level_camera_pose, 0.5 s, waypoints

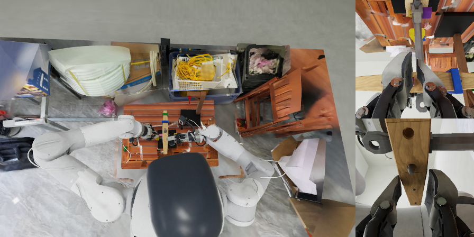R -48 1096 224, -99 0 -13, 0 100 0, 31. L -122 1111 258, 48 87 5, -5 -4 100, 4. Camera 1325, 0 95 30, 100 0 0
R488774306401500487500600500031 L469778314548587505495496600004

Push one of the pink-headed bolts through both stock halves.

R488774306401500487500600500013 L468776314549587505496496600030
